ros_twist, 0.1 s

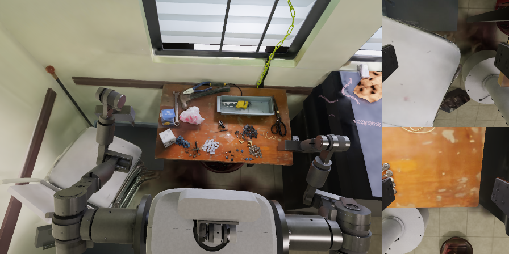R 385 -440 115, 22 0 -98, -3 -100 -1, 94. L 483 425 149, 2 0 -100, 1 -100 0, 94. Camera 14 54 1251, 39 1 -92, 4 -100 0

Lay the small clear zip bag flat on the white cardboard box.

right_twist: {linear: {x: 0.039, y: 0.050, z: -0.007}, angular: {x: 0.05, y: 0.03, z: 0.16}}
right_gripper: {position: 0.094}
left_twist: {linear: {x: 0.003, y: 0.001, z: -0.001}, angular: {x: 0.00, y: 0.00, z: 0.01}}
left_gripper: {position: 0.094}
